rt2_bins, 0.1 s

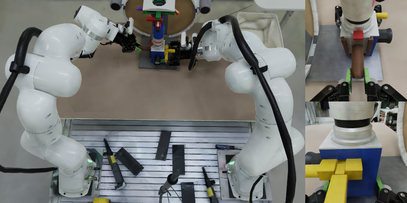R 543 2 44, 4 98 -21, 100 -4 0, 72. L 553 117 90, -3 -74 -67, -100 4 0, 24. Camera -245 18 1165, 42 2 -91, 2 -100 -1

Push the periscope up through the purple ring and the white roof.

0 133 128 128 128 128 128 160 133 127 127 128 128 128 254
